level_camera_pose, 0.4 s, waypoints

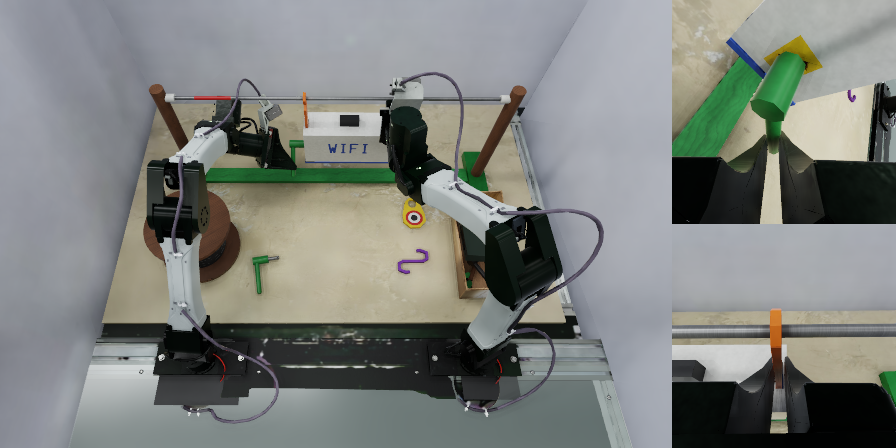R 138 711 672, 0 15 99, 100 0 0, 6. L -109 860 640, 92 38 13, 36 -62 -70, 11. Camera 957, 1 88 48, 100 -1 0
R534678418500515599600500500006 L473715410592538513536438430011

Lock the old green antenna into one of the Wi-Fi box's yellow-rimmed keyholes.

R534678418501515599600500499000 L474717412592534520535452420000
